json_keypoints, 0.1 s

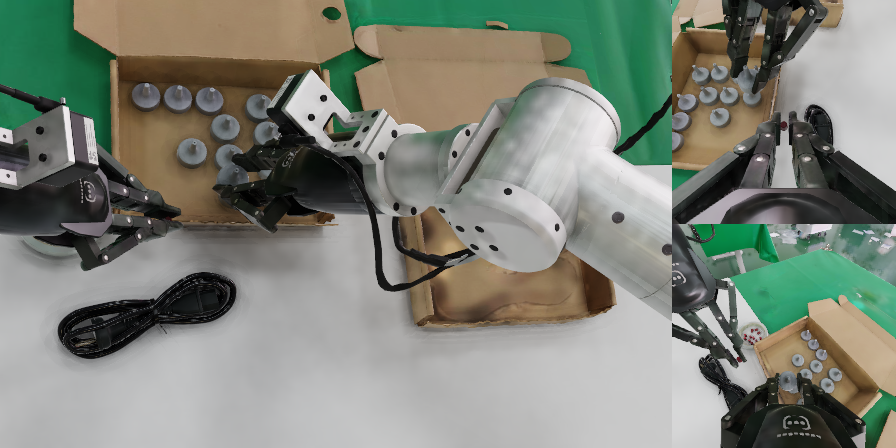R 430 76 94, 30 40 -86, 82 -58 1, 31. L 379 154 124, 6 -71 -70, -100 -8 -1, 8. Camera 141 210 865, 28 -28 -92, -11 -96 26
{"right": {"points": [393.6, 27.9, 198.1, 408.7, 91.1, 94.0, 450.6, 61.4, 94.7]}, "left": {"points": [371.0, 239.6, 208.5, 364.6, 153.3, 124.2, 392.6, 155.6, 124.3]}}

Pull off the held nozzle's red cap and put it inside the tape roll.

{"right": {"points": [406.7, 66.7, 189.6, 447.2, 113.1, 86.1, 460.0, 97.7, 86.2]}, "left": {"points": [359.5, 293.1, 195.4, 374.9, 209.3, 110.3, 394.1, 215.1, 110.5]}}
